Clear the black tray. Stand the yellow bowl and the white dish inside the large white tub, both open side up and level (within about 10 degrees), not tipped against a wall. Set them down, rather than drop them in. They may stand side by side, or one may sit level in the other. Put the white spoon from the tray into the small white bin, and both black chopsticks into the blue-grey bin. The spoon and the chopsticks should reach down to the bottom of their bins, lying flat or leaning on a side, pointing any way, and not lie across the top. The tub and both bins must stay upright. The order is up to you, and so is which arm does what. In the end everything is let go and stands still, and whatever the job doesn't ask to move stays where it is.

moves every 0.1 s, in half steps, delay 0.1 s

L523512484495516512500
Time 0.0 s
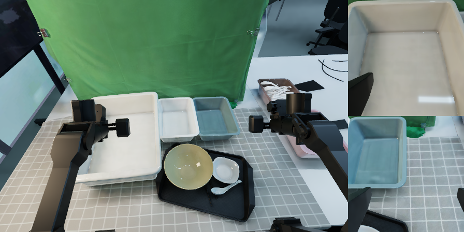C546 R588631366497567574600501502086 L435625357496563578600498506087

L547522467492530525500
L568532453489546537500
L576534445489554541500
L578536444491558543500
L576536445493560542500
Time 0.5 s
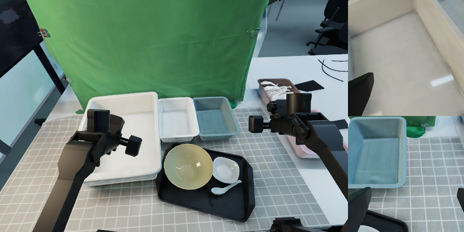C546 R588631366497567574600501502086 L449631347506569572593522471086

L574536447495560540500
L574536449495562540500
L572538449497562540492
L572538451499564538492
L570540451501564536492
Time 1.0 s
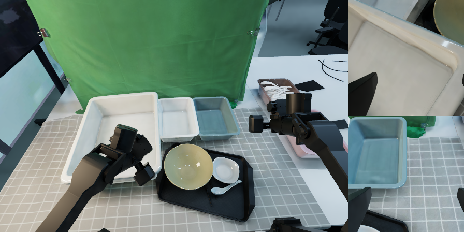C546 R588631366497567574600501502086 L468640334519576562553546428078

L570538451503564534495
L568540451503564534491
L568540453506564533495
L570540453508564533490
L568542455508564533494
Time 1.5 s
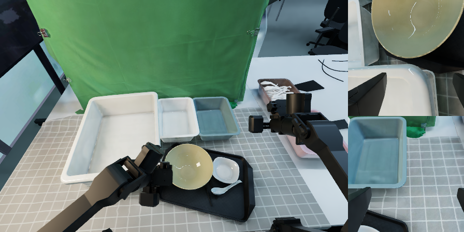C546 R588631366497567574600501502086 L485651322528582550491554416060

L559536460508558529493
L551530466506548523500
L529516482503526512500
L510502495502508502500
hold
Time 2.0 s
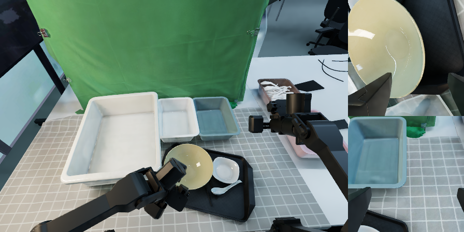C546 R588631366497567574600501502086 L497658314531585542451552430051

hold
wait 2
L493540512
L488578521
L498598532500500502496
L513590537
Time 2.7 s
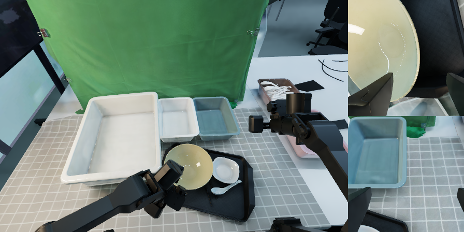C546 R588631366497568574600501502086 L495667317530585543451553430049

L518564531500502500490
L512542521
L511526515500500500490
L509526511
L505516508500500500467
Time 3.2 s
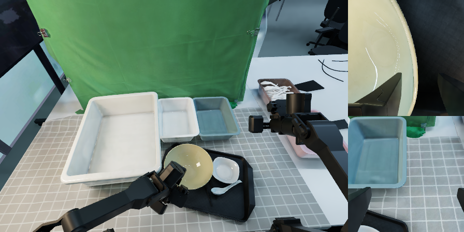C546 R588631366497568574600501502086 L499681323531585543451553430028

L504510504500500500472
L502504502500500500482
hold
hold
hold
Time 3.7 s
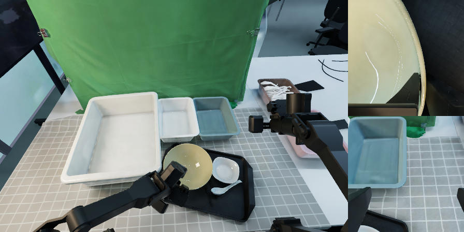C546 R588631366497568574600501502086 L499682324531585543451553431003

L500480500504500498498
L500456502510500495498
L503420516508496495498
L504396528504492494498
L504392530504492496498
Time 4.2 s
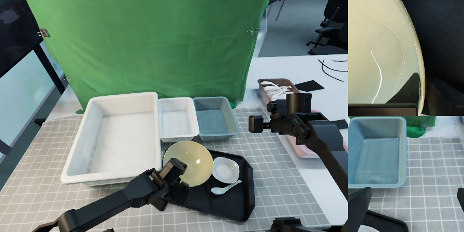C546 R588631366497568574600501502086 L499672325532583546453556432003

L504406526504494498498
L503448514
L502480504
hold
L502496502
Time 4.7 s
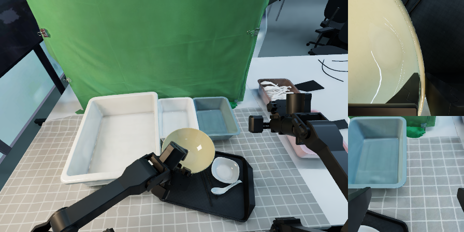C546 R588631366497568574600501502086 L500658330531582549456558431003

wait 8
L498476530
L498454560500502500498
L487434589
L479432601
L441446596500492502498
